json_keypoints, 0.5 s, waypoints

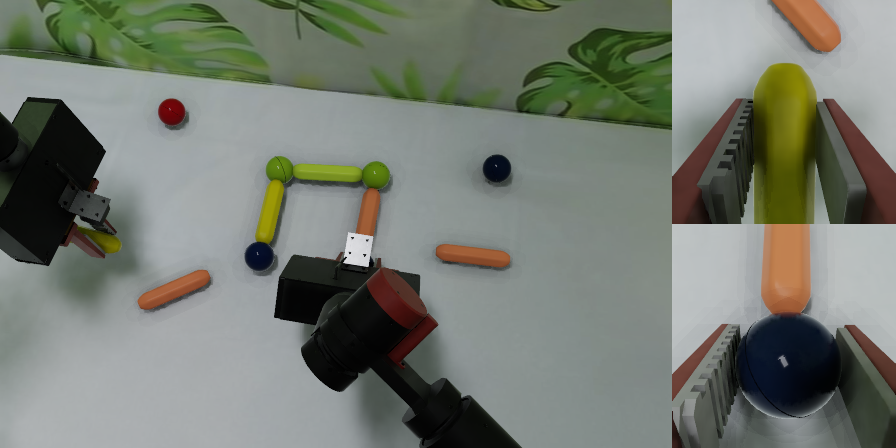R 454 -35 24, 64 -7 -77, -11 -99 0, 35. L 438 252 91, -7 -30 -95, -97 23 0, 21. Camera 55 -34 932, 44 3 -90, 6 -100 0
{"right": {"points": [377.0, -26.7, 115.9, 456.7, -7.7, 24.1, 450.7, -62.0, 23.9]}, "left": {"points": [447.1, 287.8, 205.1, 418.6, 257.0, 90.8, 458.2, 247.5, 90.7]}}

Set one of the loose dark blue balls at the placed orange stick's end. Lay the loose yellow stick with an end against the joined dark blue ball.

{"right": {"points": [382.5, -28.4, 115.2, 460.3, -26.0, 23.4, 458.1, -45.8, 23.2]}, "left": {"points": [447.3, 288.7, 205.0, 428.7, 255.0, 90.9, 448.1, 250.2, 90.9]}}
